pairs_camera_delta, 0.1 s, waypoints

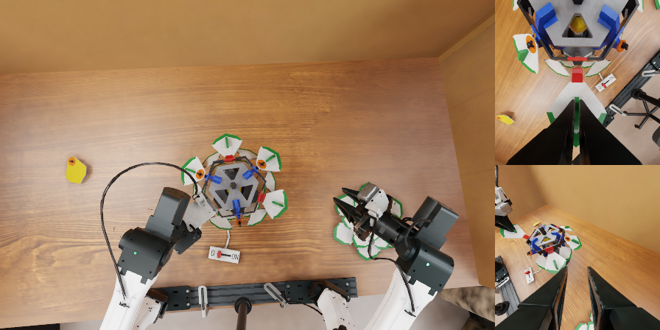R 223 74 779, -66 -51 55, 70 -69 20, 27. L -145 141 847, 18 -3 98, 63 77 -9, 6. Camera 1115, 1 -12 -99

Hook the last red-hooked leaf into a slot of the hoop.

R: position x=+0 y=+0 z=+0 rotation rx=-0.1 ry=+0.5 rz=-0.2 grip=-1 | L: position x=+5 y=-5 z=+0 rotation rx=-0.5 ry=-0.3 rz=-0.3 grip=-6
